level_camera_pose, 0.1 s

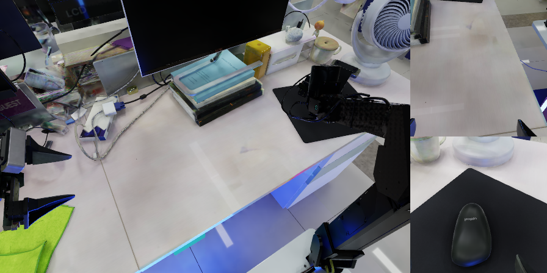R 387 482 522, 58 46 67, 76 -1 -65, 87. L -266 391 196, 80 48 35, 38 3 -92, 87. Camera 600, 0 80 60, 100 0 0
R597621381558546567576499435087 L434598299580548535538503408087

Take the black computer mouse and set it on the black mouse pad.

R597620380559545567575500434088 L434598299580549535538503408088
